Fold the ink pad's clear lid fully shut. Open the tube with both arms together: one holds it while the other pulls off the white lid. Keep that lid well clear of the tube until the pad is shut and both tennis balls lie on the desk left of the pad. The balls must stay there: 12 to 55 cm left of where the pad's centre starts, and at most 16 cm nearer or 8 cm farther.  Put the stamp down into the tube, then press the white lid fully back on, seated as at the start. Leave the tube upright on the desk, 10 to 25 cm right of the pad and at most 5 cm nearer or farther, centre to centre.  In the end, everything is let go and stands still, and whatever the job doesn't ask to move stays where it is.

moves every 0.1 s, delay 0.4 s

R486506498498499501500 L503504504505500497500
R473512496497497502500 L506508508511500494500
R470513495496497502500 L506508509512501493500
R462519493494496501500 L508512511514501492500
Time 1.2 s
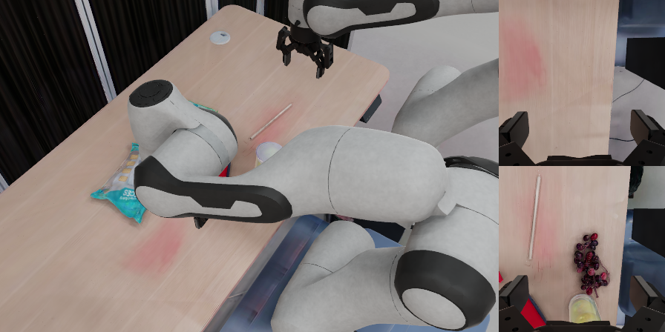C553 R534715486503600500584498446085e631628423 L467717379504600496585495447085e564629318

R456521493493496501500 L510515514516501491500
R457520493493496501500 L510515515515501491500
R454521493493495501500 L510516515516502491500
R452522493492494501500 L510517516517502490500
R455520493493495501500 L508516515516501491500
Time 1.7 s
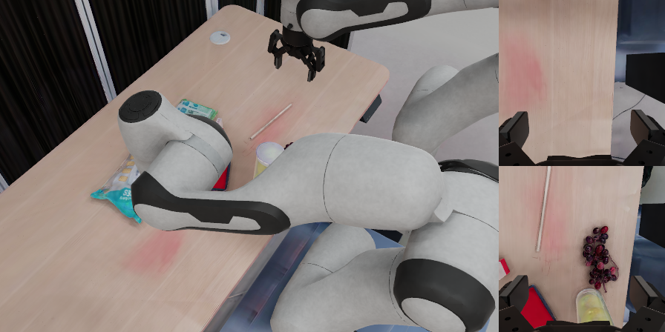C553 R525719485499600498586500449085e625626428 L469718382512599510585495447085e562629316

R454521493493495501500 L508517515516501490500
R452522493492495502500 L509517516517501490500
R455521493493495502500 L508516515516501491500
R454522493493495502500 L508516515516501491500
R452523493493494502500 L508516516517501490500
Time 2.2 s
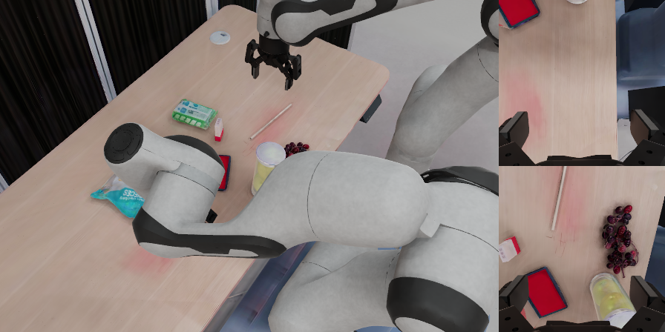C553 R512725483498600492588498453085e614622435 L472722386522594527584496445085e559628313

R455521493493495502500 L508515515515501491500
R454522493493495502500 L507516515515501491500
R455521494493495502500 L507516514515500491500
R458520494494495502500 L506515514514500492500
R466516495495496502500 L505513510510500494500
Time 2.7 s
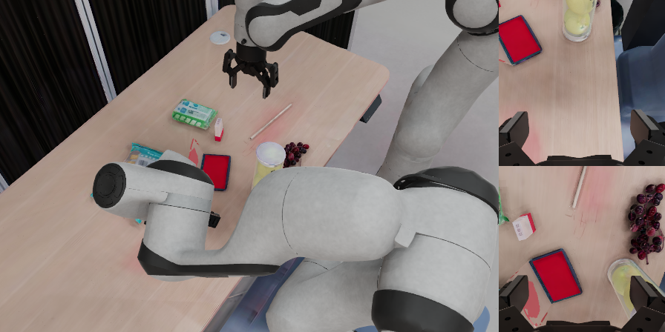C553 R496732481495599484591498459085e598621443 L475726391534582547582498443085e552627311

R471515495496497501500 L504512509509500495500
R475512495496497502500 L503510509508500496500
R477511494496498502500 L504509508507500496500
R479510495496498502500 L504509507506500496500
R481509495497498501500 L504508506506500496500
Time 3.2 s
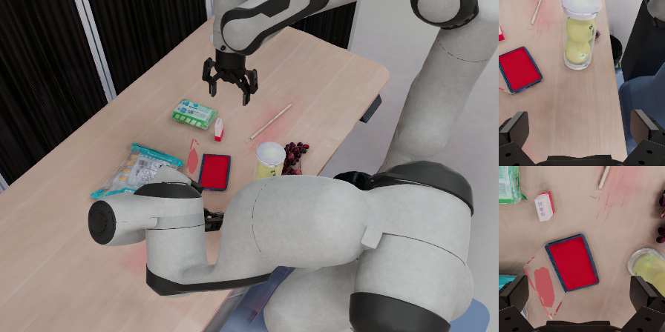C553 R485736480495598480593497462085e587622448 L477729394541572557582499443085e546626312

R482509495497498501500 L504507506506501497500
R483509495497498502500 L504506505505501497500
R483509495496498502500 L504506505505501496500
R485509495497498502500 L505505505505501496500e490496511
R488508496497499501500 L504504504504501497500
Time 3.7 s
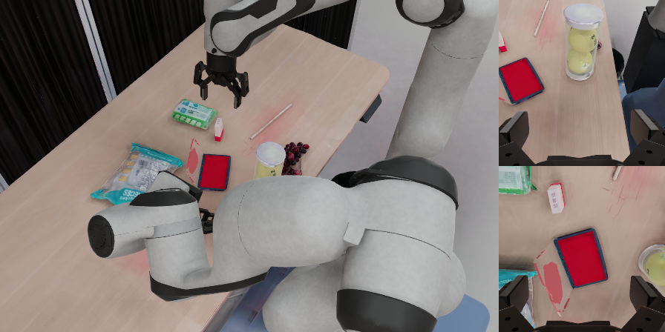C553 R480738479494597478593497464085e582624450 L478731396543566562582500443085e543625313

R490507496 L503504503503501498500
R492506496 L502503502
R493505496 L502502502
R493504496 L502502502
R494504497 L501502501
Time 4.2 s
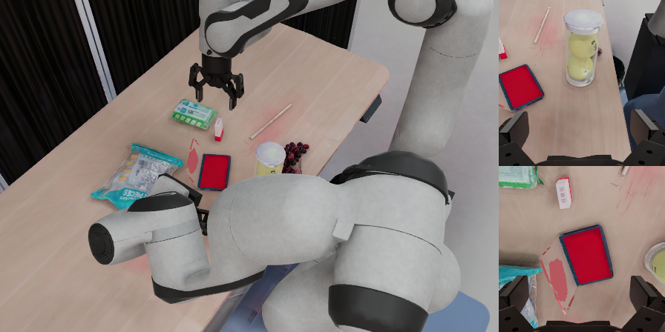C553 R478740479494597477594497465085e579625451 L478732396544563564582500443085e540624314

R496504498 L500502500
R497502499
hold
hold
L499498501
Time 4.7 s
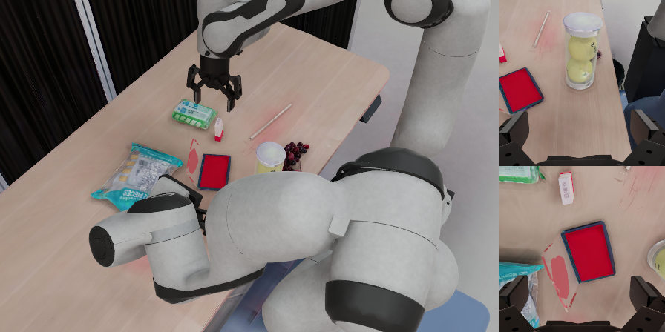C553 R476741478494597475594497465085e578625451 L479732397545561564582500442085e540624315

hold
hold
hold
hold
hold
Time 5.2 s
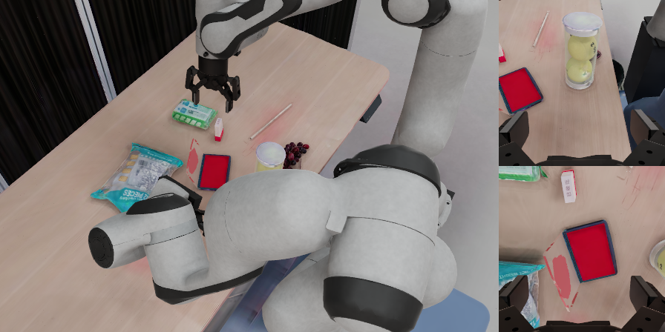C553 R475741478494596475594497466085e577625451 L479732397546561564582500442085e539624316

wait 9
R492504491503495497460
R481509482506491493460
R472514475509487489462
R465519473511486485477
R468520482510490486491
R466523486510491486500
R466524490511490485500
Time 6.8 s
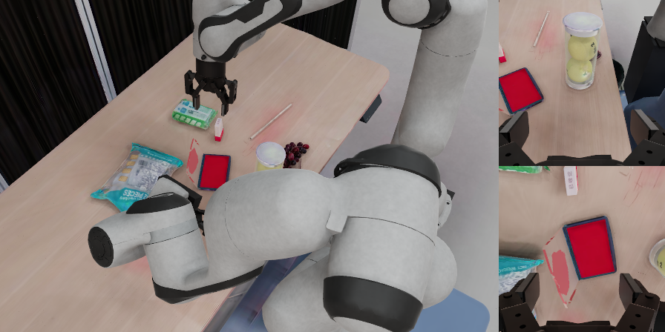C553 R473741473497597477596497473053e574627451 L479732397546561564582500442085e539624316

R472520495510492487500
R472524493510493487500
R475529492511492487500
R486535497509495490500
R495541502508498493500
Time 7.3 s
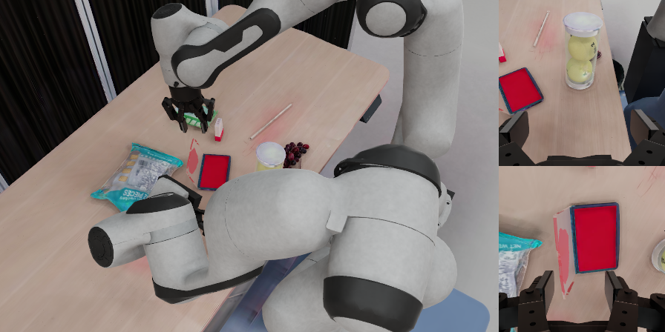C553 R461747461514598488598485489044e560633450 L479732397546561564582500442085e539624316

R505543508506500495500
R510542513506501497500
R513539513505502498500
R516537512505502498500
R512527512505502498500
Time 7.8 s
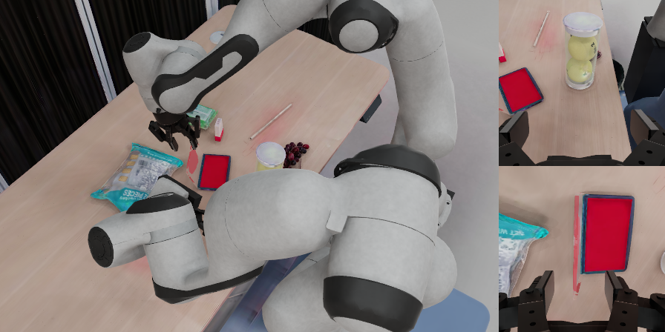C553 R458757456523597494597477495044e551640449 L479732397546561564582500442085e539624316

R508517512505501499500
R504510512506501499462
R502506513506501499462
R502505512505501499464
R502505512505502499479
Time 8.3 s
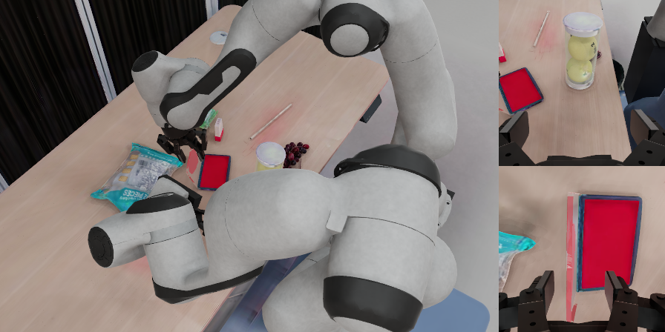C553 R462768456523597494597476495044e548642450 L479732397546561564582500442085e539624316

R502505510504501499494
R501505507503501499500
R500504504
R499503501
hold
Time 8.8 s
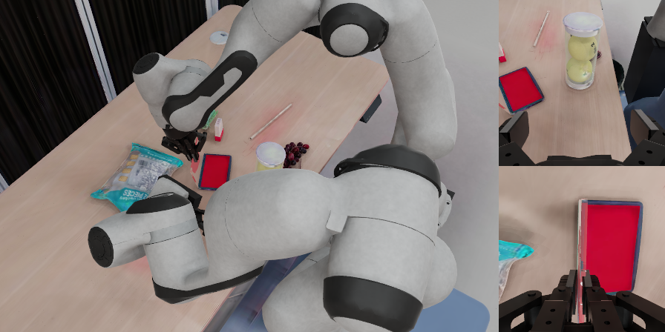C553 R462768458524597497597476493005e548642450 L479732397546561564582500442085e539624316

hold
R498499500
R498499500
R500498499500500504494
R503498499500500508514
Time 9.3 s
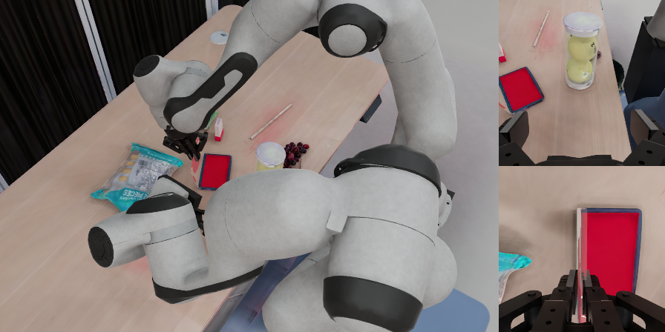C553 R463770459524597498597476492005e547643450 L479732397546561564582500442085e539624316

R507498499501500511500
R513497498501500513500
R518497498501500513495
R522493498501500513487
R522491498501500513488
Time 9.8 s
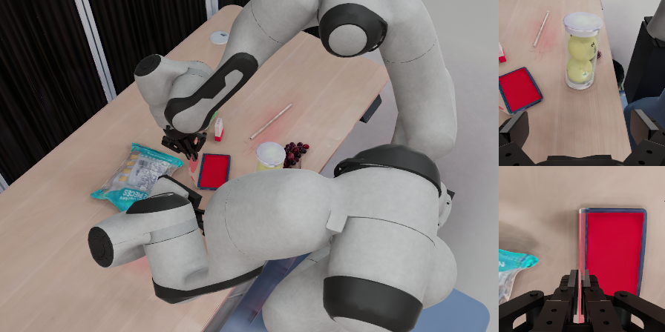C553 R461770459518598499598482492011e549641450 L479732397546561564582500442085e539624316

R522490498501500513500
R522492498500500513500
R522493498500500513500
R522494499500500512494
R522494498500500512514
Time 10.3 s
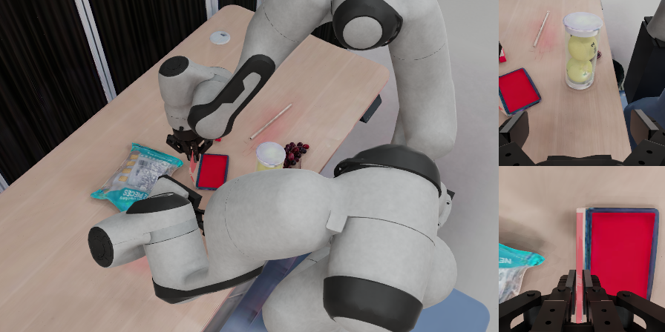C553 R463771459499600501600501492006e555636449 L479732397546561564582500442085e539624316

R519493498500500508500
R516493499500500505500
R517494499500499502535
R518496499499500501530
R520498499499500500528
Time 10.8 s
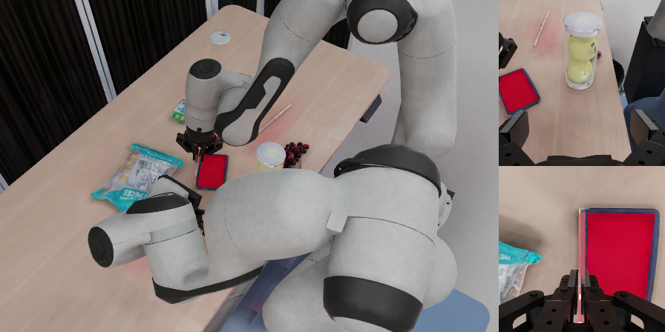C553 R466771459484599502598516492015e559633449 L479732397546561564582500442085e539624316

R522499499499500500516
R524500499
R526501499499499499500
R530505498499499496500
R532508498499499493500
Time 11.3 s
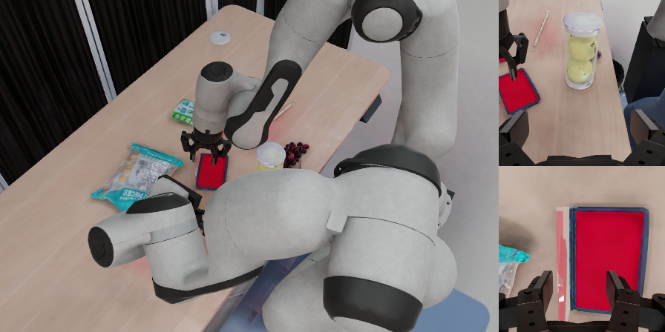C553 R469772458483599502598517492049e561632449 L479732397546561564582500442085e539624316

R527506499499499494500
R524508500499499493500
R520509500499499492500
R518510501499499492500
R515511501499499492500
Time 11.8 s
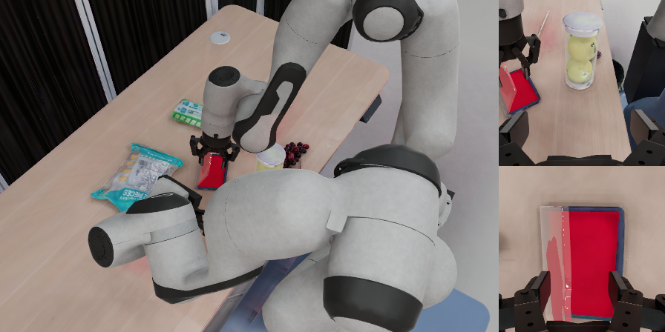C553 R476776457487599501599513492049e561632449 L479732397546561564582500442085e539624316

R511510501499499494500
R507510502500499495500
R504511502500499495500
R503511502500499495500
R502512503500500495500
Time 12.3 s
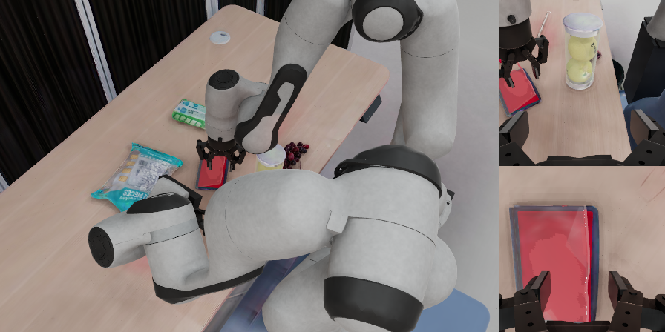C553 R481779457495600500600505492049e561633449 L479732397546561564582500442085e539624316

R501510503500500496500
R501507503500500497500
R501505503500500497500
R502505503500500497500
R502505503
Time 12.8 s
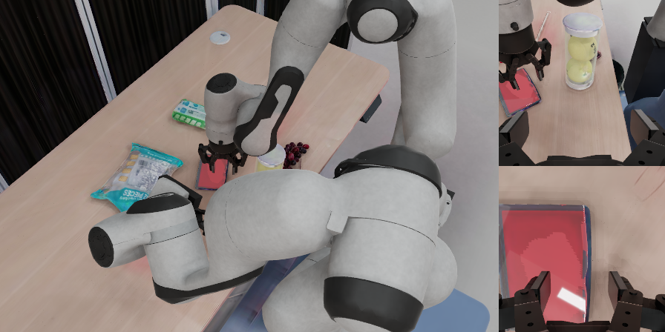C553 R482782457497600500600503492049e559634449 L479732397546561564582500442085e539624316

R502505503
R502505503
R502505503
R502505502
R503505502
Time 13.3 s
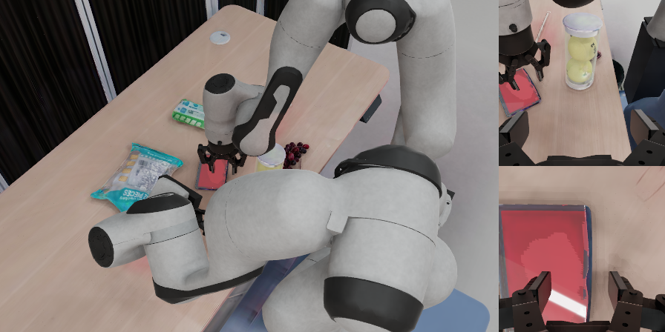C553 R482782457498600500600502492049e558634449 L479732397546561564582500442085e539624316

R503504501
R504504501
R503503501
R503502500
R502501499
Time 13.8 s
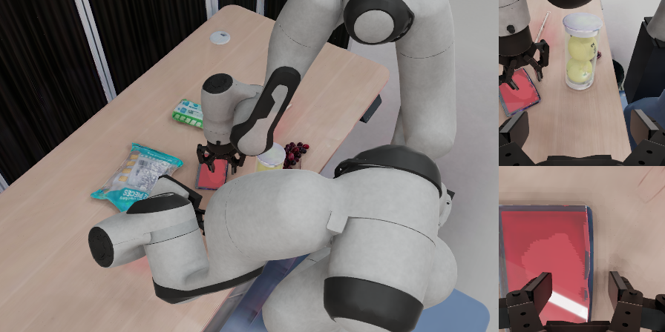C553 R482783457499600500600501492049e558634450 L479732397546561564582500442085e539624316

hold
hold
R500498499
R500498499
R500483499500499500535 L505504505501500499500
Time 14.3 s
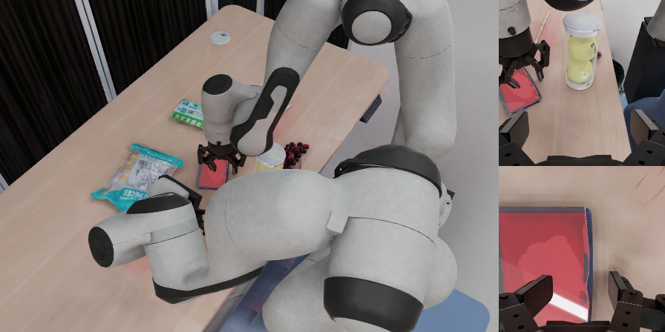C553 R482784458500600500600500491049e557635450 L479732397546561564582500442085e539624316

R500468499500499500535 L509507511502500499500
R500460499500499501533 L511509514503500499500
R499448499500499502521 L511511518504499499500
R500440498500500502509 L510512519505499499500
R501437497 L509514519505499500500
R503436493499504503500 L510516520505500500500
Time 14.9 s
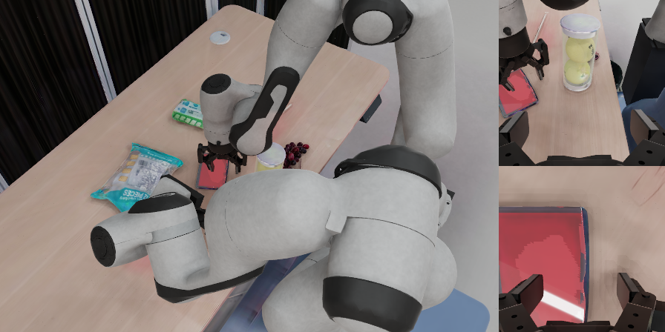C553 R483781458502600500600498492075e560633449 L481733399547560564581499442085e539624316

R505437490498508504500 L510519520505500500500
R507443487497511504500 L509520520504500500500
R511449482497517505500 L511523522504500499500
R515454477496522505500 L512525525505500499500
R518458473496526506500 L514527528505500499500
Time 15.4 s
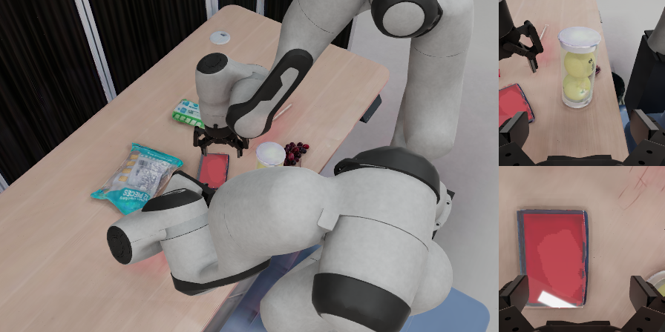C553 R482763458502600502600498492084e571627446 L487735406548555568582501442085e536623316

R520459472496527506500 L515529528505501499500
R524460471496528506500 L516530529504501500500
R527460470496528506500 L515530529504501500500
R535468468497523506500 L513528527504501500500
R542477466497517505500 L511526524503501500500
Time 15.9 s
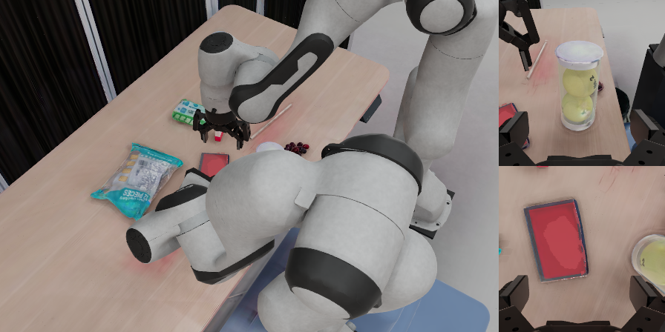C553 R483749453498600500595502469084e585623443 L495739415549547573582502443085e530622323

R546484466498513504500 L508523523504501500500
R548493468498509504500 L506519524503500500500
R546499472498507504500 L504518523503500501500
R541501477498505504500 L503516522
R533502482498505504500 L502515519
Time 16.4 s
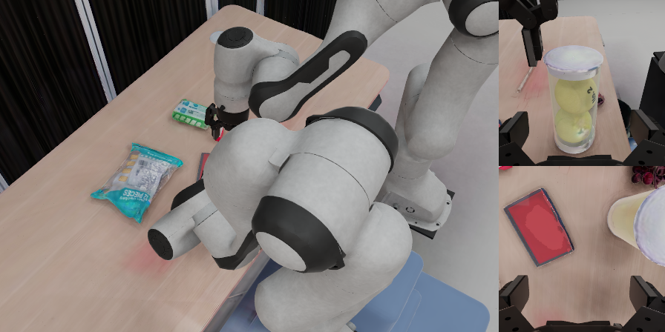C553 R492740442495600499585504447084e599621439 L502747423551543575582503443085e524622334

R522504490499505504500 L501514518
R514507495499504505500 L501513516
R508508498498504505500 L500512515502501501500
R506508498498504505500 L500512514
R505507498498504504500 L499512514
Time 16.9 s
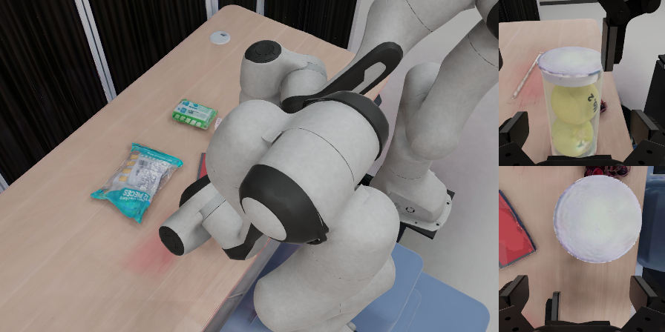C553 R505742435496600499584503445084e611621436 L506750429551541576582504443085e522622341

R504507498498504504500 L498512514
R503507497498504504500 L499512514
R502508497498503504500 L499512513
R501506497498503503500 L498511512
R500504497498503503500 L497510510
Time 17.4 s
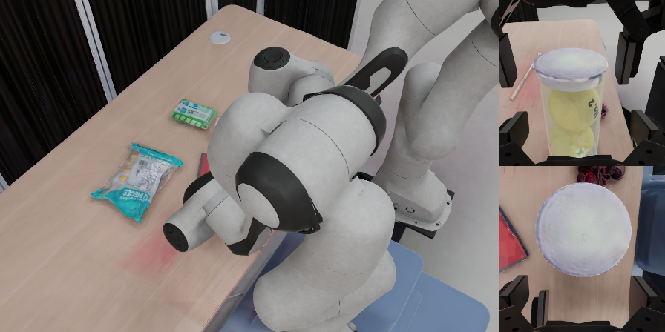C553 R508746435495600500583504445084e612622436 L508751431551541576582504443085e521622345

R499502496498503503500 L496509509
R498502496498503503500 L495508508
R498502496498503503500 L495508508
R498502496498503503500 L495508508
R499501497498503502500 L496509506
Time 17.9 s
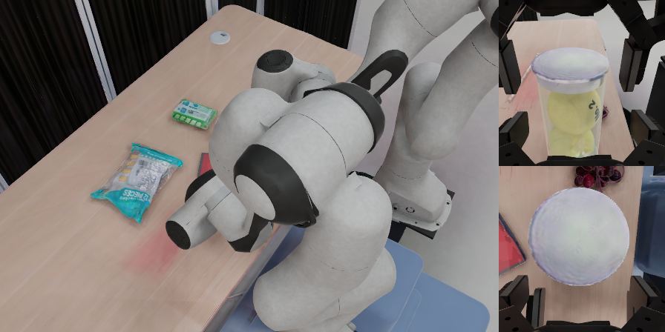C553 R509747436494600500583504445084e612622436 L509752433551541575582503442085e521623347

R500501499 L498509504
L499506501
R500499502 L499503500
R500499502
L499496499
